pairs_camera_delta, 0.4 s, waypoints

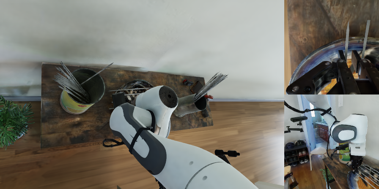R -90 84 774, -50 23 84, -19 -97 16, 19. Camera 769, 49 -23 -84

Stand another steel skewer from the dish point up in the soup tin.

position x=+0 y=+1 z=-1 rotation rx=-0.5 ry=-0.6 rz=+0.2 grip=-2
